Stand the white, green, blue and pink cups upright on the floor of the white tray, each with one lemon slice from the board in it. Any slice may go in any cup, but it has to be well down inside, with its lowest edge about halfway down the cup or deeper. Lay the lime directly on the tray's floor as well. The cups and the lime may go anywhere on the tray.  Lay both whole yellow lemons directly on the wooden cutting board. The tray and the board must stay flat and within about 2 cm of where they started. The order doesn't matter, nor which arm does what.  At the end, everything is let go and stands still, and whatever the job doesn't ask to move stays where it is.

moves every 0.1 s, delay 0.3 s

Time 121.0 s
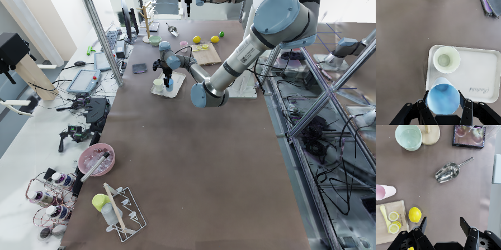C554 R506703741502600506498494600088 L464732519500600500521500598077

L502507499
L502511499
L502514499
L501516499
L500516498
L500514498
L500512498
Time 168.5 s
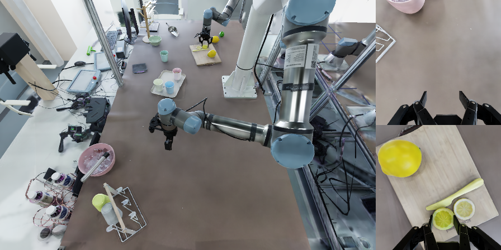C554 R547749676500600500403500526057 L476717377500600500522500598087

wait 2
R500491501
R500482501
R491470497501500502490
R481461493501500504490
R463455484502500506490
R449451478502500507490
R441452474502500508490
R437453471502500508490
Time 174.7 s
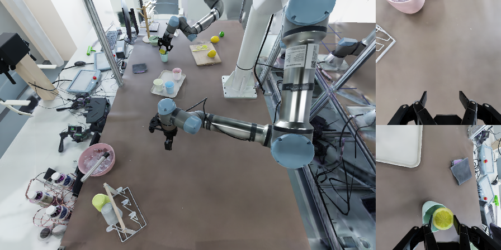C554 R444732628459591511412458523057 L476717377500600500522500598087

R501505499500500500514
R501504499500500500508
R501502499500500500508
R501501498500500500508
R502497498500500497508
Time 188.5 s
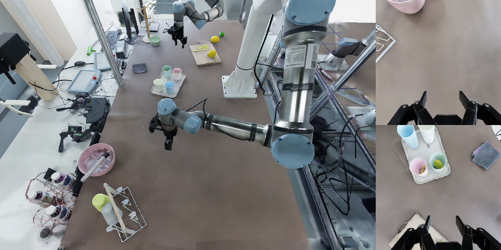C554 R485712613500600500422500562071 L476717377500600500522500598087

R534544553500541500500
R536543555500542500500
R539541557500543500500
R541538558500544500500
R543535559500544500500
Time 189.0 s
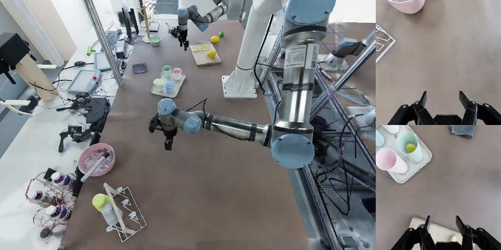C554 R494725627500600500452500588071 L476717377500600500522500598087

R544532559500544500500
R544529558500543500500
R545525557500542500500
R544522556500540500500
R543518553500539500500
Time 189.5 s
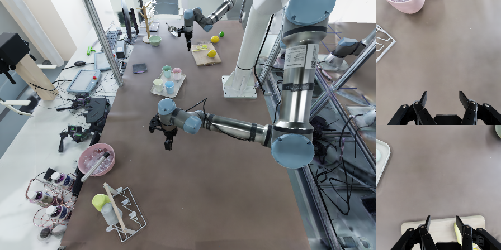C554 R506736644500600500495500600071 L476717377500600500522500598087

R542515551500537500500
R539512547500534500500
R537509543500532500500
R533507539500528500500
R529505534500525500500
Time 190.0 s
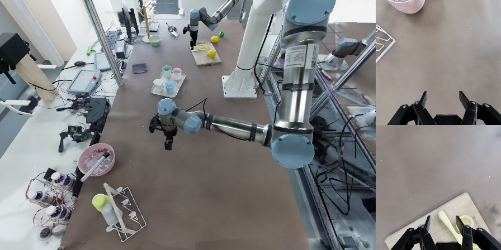C554 R518742660500600500536500593071 L476717377500600500522500598087

R525503529500521500500
R520502523500517500500
R515502517500512500500
R510501511500508500500
R506501506500504500500
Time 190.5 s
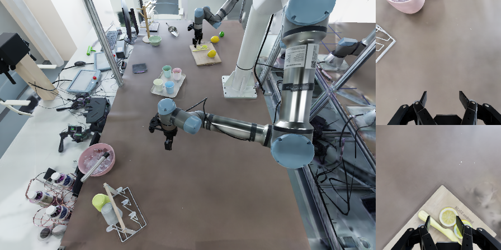C554 R528744671500600500561500579071 L476717377500600500522500598087

R503501503
R502501502
hold
hold
hold
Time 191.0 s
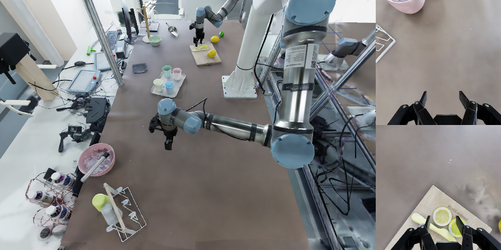C554 R531744675500600499567500574071 L476717377500600500522500598087

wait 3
R499503499
R499506498
R499509498
R499512497
R499513497
R499512497
R499510498
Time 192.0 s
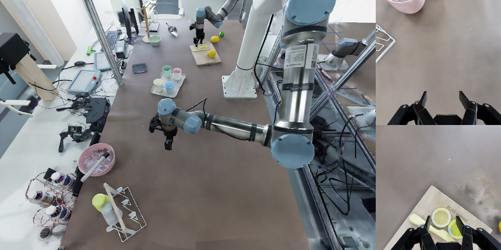C554 R531746675500600500567500574071 L476717377500600500522500598087

R499508498
R499506498
R499505498
R499503498
R499502498
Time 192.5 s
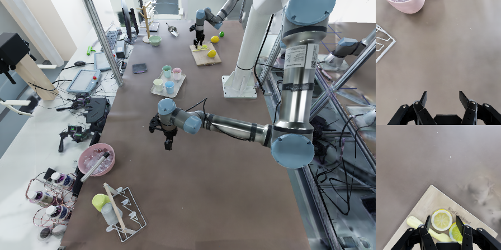C554 R531749675500600500567500574071 L476717377500600500522500598087

R499501498500500500460
R499501498500500500460
R499500498500500500460
hold
R499500499500500500460
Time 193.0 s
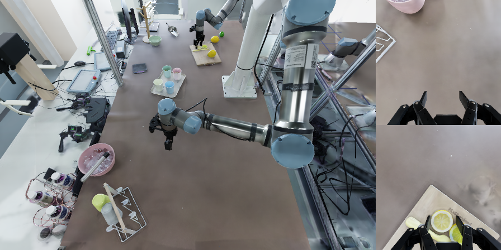C554 R531750675500600500567500574071 L476717377500600500522500598087

R500499500500500500460
R500499500500500500460
R500499500500500500460
hold
hold
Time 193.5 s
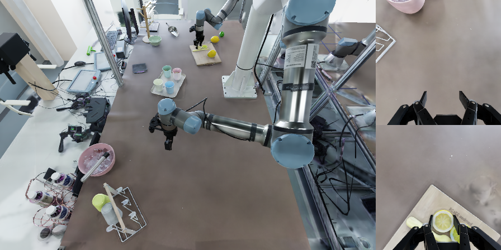C554 R531750675500600500567500574057 L476717377500600500522500598087

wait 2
R500490500
R500482500
R495469490499500501490
R491460481498500502490
R483453462497500503490
R477450447497500503490
R472448435496500504490
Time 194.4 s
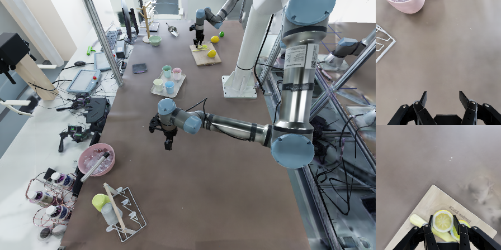C554 R530746673500600499567501574057 L476717377500600500522500598087

R476460446497500503490
R475459443496500503490
R474459440496500503490
R471455433496500504490
R468451427495500504490
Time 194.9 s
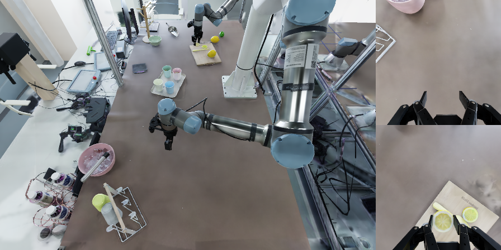C554 R524732659497600496567505574057 L476717377500600500522500598087

R475461443496500503490
R474460441496500503490
R473459439496500504490
R470455433496501504490
R469453431496501504490
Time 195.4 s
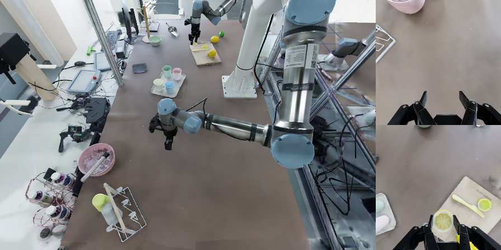C554 R516720640493599492567511574057 L476717377500600500522500598087

R469453431496501504490
R473458439496500504490
R477464447497500503490
R482472460498500502490
R487479470
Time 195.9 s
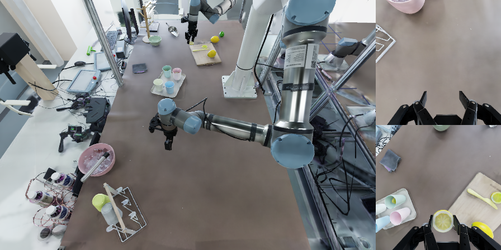C554 R507707621489599488567516573057 L476717377500600500522500598087

R491487481
R495492489
R497496494
R499498497
hold
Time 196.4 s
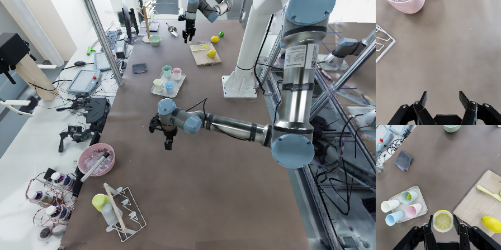C554 R502699609487598486566519572057 L476717377500600500522500598087

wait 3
R496503497499500501490
R487510486
R473520470498499503490
R458532449497499504490
R445543426496499505490
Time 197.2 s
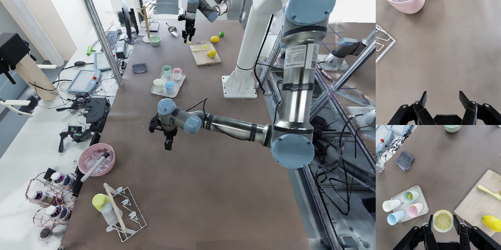C554 R501698607487598486566519572057 L476717377500600500522500598087

R435550404495499506490
R448540420496500505490
R446541405496500505490
R445540392495500506490
R457532411496500504490
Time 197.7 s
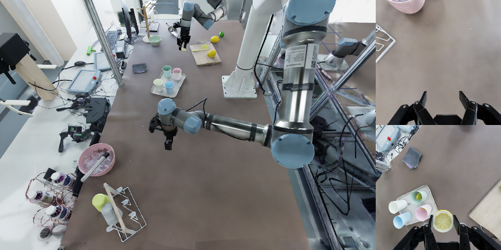C554 R488708591483597482565525572057 L476717377500600500522500598087

R456531396494500505490
R459529386494500505490
R460526375493500506490
R470519399494500504490
R475515400494500504490
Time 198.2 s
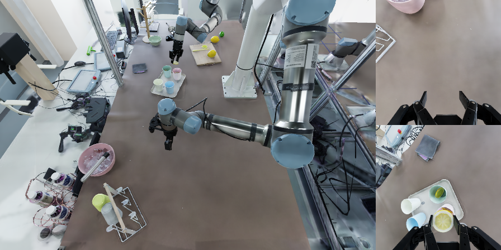C554 R473718563478595478563531571057 L476717377500600500522500598087

R481510408494500504490
R485508416495500503490
R490505432496500503490
R494503454497500502490
R497502472
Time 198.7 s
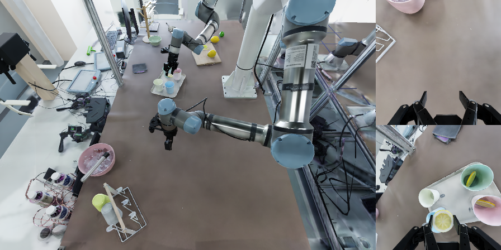C554 R463724531473592472562539568057 L476717377500600500522500598087

R499502485
R500501493
R501501496
R501501498
R501501499
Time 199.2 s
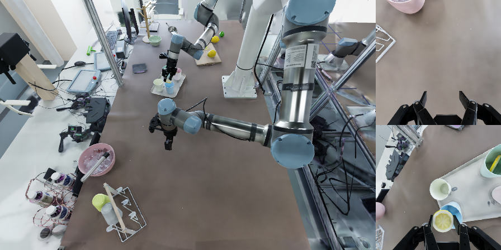C554 R461725518471591469561542567057 L476717377500600500522500598087

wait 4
R500503500
R500506500
R500511500
R500514500
R500517499
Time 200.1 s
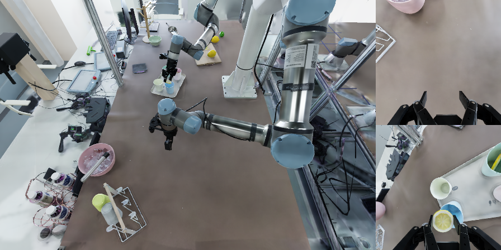C554 R461725517471591469561542567057 L476717377500600500522500598087

R500519499
R500519499
R500518500
R500515500
R500512500
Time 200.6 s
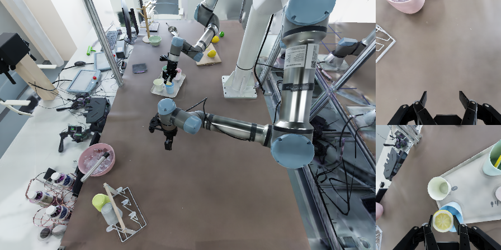C554 R462729517471591469561542567057 L476717377500600500522500598087

R500508500
R499506500
R499503500500500500514
R499502499500500500508
R500501500500500500508
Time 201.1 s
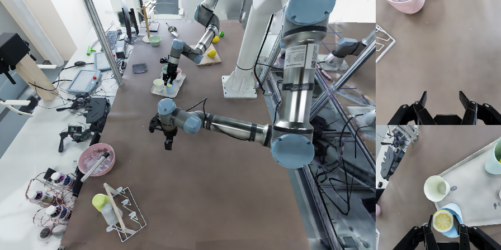C554 R462734517471591469561542567057 L476717377500600500522500598087

R500500500500500500508
R500491501500500500508
R500482500
R504467507501501499506
R506456515501502498506
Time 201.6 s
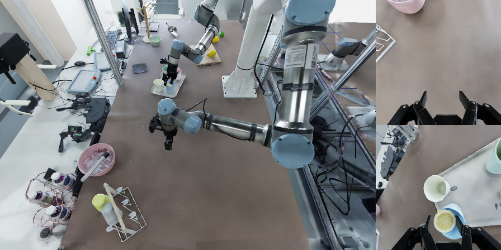C554 R461734517471590469561543567066 L476717377500600500522500598087

R515449534502504497506
R524446549503505496506
R531446563503507495500
R526459553503505496500
R528460557503506496500
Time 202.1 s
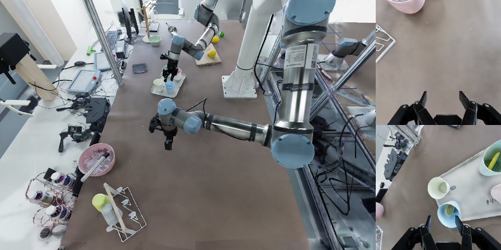C554 R463725519472591470562541566069 L476717377500600500522500598087

R530459561503506496500
R534455567503507496500
R527464554502505497500
R529462558502506496500
R531460560502506496500
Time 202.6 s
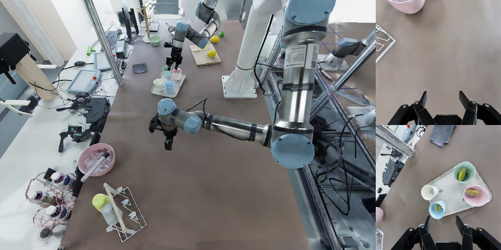C554 R472711535474593474568537564071 L476717377500600500522500598087

R532458563503506496500
R534456566503506496500
R530460559503506496500
R527465553502505496500
R520473541502504497500
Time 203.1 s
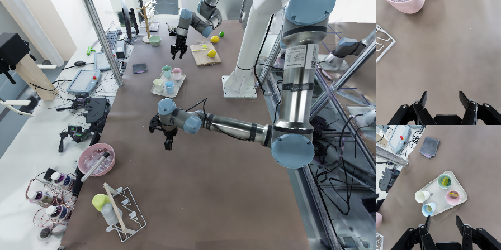C554 R481699553477595477573532561071 L476717377500600500522500598087

R515480531501503498500
R510487520
R506492513
R503496508
R501498505
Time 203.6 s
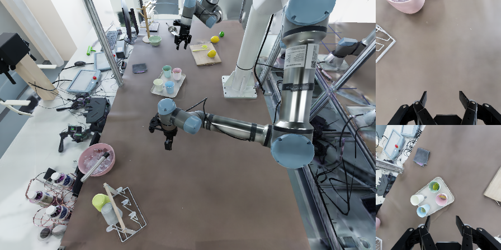C554 R489689567479596481576528558071 L476717377500600500522500598087

R500499503
R500499502
R499499502
hold
hold
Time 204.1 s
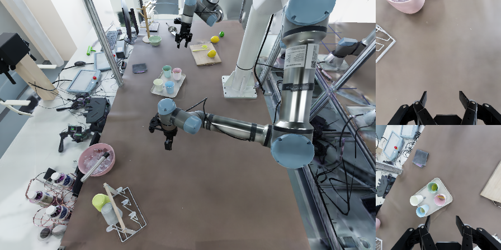C554 R490688569479596481577528557071 L476717377500600500522500598087

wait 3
R502505503
R505519514501501498500
R511539530501503497500
R519561551502506495500
R530583575503508493500
R542598598504510492500
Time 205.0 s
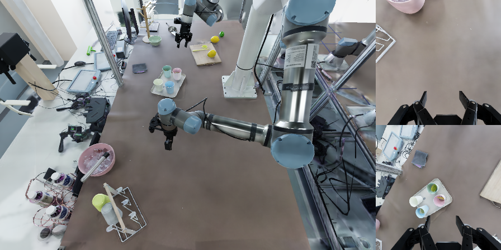C554 R490689571479596481577528557071 L476717377500600500522500598087

R537579583503508493500
R548583599504509492500
R537559574503507494500
R550565594504509493500
R563567614505510493500
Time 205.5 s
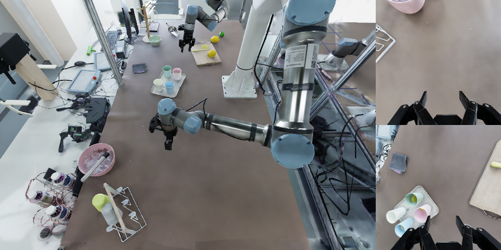C554 R498712592484598485583521551071 L476717377500600500522500598087

R554553596504508494500
R566552613505509493500
R550535584503507495500
R561533600504508494500
R569528610505509494500
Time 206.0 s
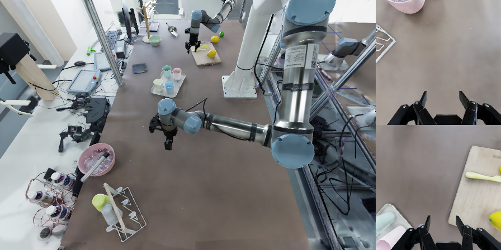C554 R513731621490599491589513544071 L476717377500600500522500598087

R557521590504507495500
R562515596504508495500
R560508591504507495500
R556504585504507496500
R546501569504506496500
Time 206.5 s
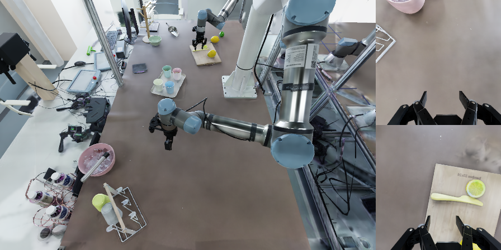C554 R531741651496600496593506537071 L476717377500600500522500598087

R532499547503504497500
R519499528502502498500
R510500514
R505500507
R503501503
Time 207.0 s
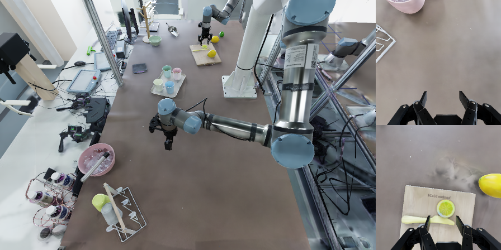C554 R545742673499600500595501531071 L476717377500600500522500598087

R502501502
hold
hold
hold
hold
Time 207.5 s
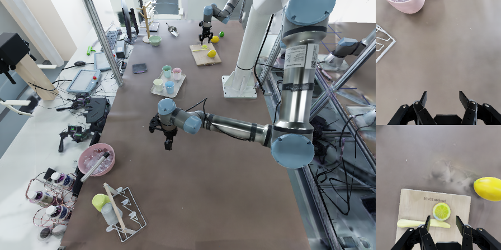C554 R547742676500600500595500530071 L476717377500600500522500598087

hold
R497502501
R495505502
R495507502
R495508501
R496511500
R497514499
R498515499
R499515498
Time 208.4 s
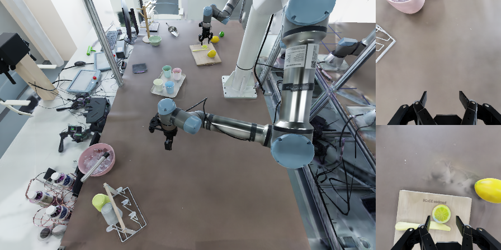C554 R547744677501600500595499530071 L476717377500600500522500598087

R499513498
R499511498
R499509498
R499507498
R499505498
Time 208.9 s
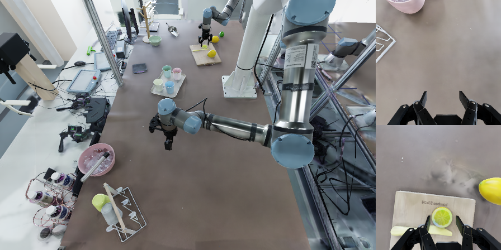C554 R547748677501600500595499530071 L476717377500600500522500598087

R498504498
R498503498
R498502498
R499501498499500501460
R499500498499500501460
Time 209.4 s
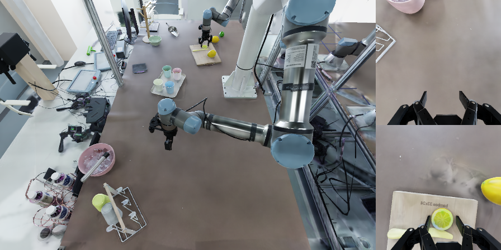C554 R547750677501600500595499530071 L476717377500600500522500598087

R499500498499500501460
hold
R500500500500500500460
R500498501500500500460
R501498502501500500460
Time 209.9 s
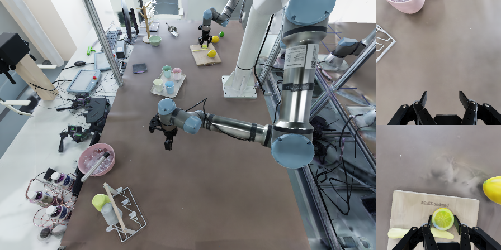C554 R546750677500600500595500530059 L476717377500600500522500598087

R501498502501500500460
R501498502
R501499502
hold
hold
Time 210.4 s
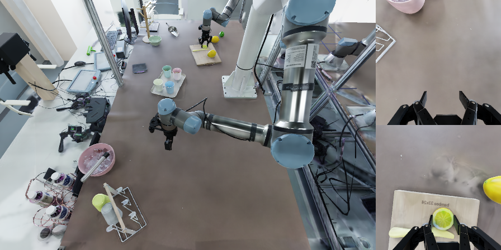C554 R546750676500600500595501530057 L476717377500600500522500598087

R500491501
R500482500
R493470491499500501490
R487460482
R475454466498500503490
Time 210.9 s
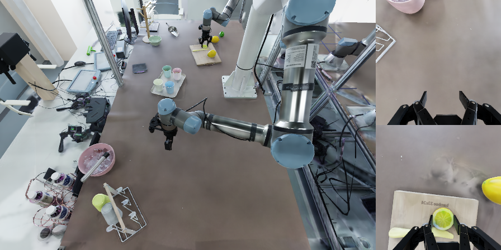C554 R546749677500600500595500530057 L476717377500600500522500598087

R466451453498500504490
R459449442498500505490
R466460451498500504490
R464460448498500505490
R462459446498500505490
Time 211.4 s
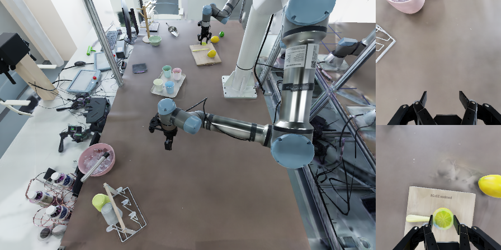C554 R542738670498600500595502530057 L476717377500600500522500598087

R457455440498500505490
R453451435498500506490
R463461449498500504490
R462460447498500504490
R461459445498500505490
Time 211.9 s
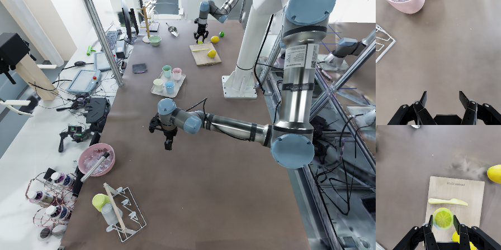C554 R530725654493600498595507530057 L476717377500600500522500598087

R457455440498500505490
R454451435498500506490
R463461449499500505490
R463459447498500505490
R463460449498500504490
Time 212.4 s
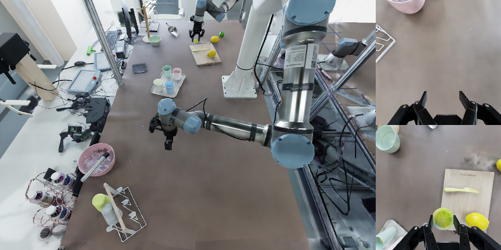C554 R519713638488599496595512530057 L476717377500600500522500598087

R462459446498500504490
R464462450498500504490
R468465454499500504490
R475473464499500503490
R480480473
